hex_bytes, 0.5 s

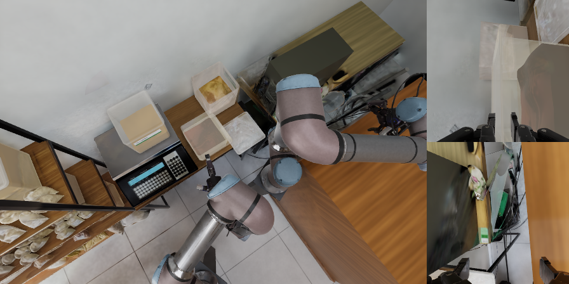R 655 890 372, -27 91 31, 41 40 -82, 88. L -29 1115 258, -26 13 96, 5 99 -12, 22. Camera 1268, 0 96 29, 100 0 0

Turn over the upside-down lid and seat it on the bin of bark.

80080080080080080000193B7FF7F770E7767ECC08
